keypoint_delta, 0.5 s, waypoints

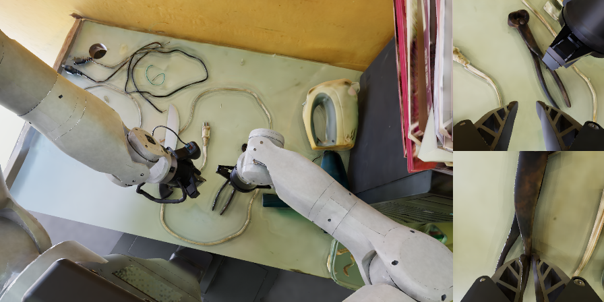R 23 826 115, -20 98 -9, 95 17 -27, 7. L -76 763 133, 44 90 0, 53 -26 -81, 23. Camera 842, 0 97 26, 100 0 0

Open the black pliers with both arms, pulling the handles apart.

R500500500507501498494499501 L533516411479512560455508517
